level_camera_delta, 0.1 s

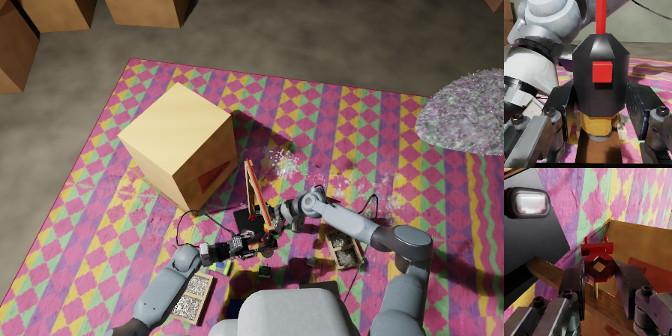R -16 1287 478, -74 66 14, -67 -74 0, 26. L 34 1137 327, 97 0 23, 23 0 -97, 38. Camera 1476, -2 88 48, 100 2 0

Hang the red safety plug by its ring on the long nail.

R500502501500500500474 L500500500500500500462
